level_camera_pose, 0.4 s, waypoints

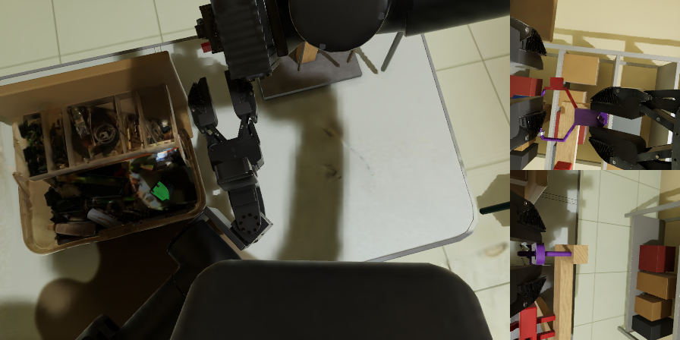R -34 515 359, -10 80 59, 96 -7 26, 26. L -64 592 295, -26 -5 96, 96 -12 25, 33. Camera 780, 0 97 23, 100 0 0
R491629340490580559596493526026 L484648324474495596596488525033

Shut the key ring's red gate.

R492629340489581558597495526000 L486648318474495597596488525033
